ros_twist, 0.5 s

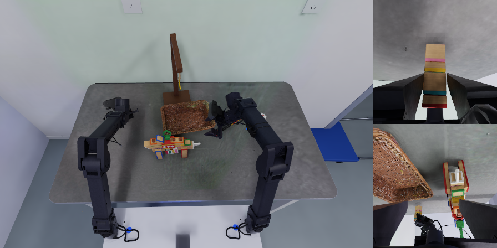R 411 -125 168, 7 69 -72, -99 13 3, 78. L 563 326 79, 63 30 -72, -39 92 3, 31. Camera -92 -8 955, 56 -2 -83, -3 -100 1

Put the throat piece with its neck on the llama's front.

right_twist: {linear: {x: 0.000, y: 0.000, z: 0.000}, angular: {x: 0.00, y: 0.00, z: 0.00}}
right_gripper: {position: 0.078}
left_twist: {linear: {x: -0.035, y: -0.069, z: 0.052}, angular: {x: 0.05, y: 0.29, z: -0.64}}
left_gripper: {position: 0.001}
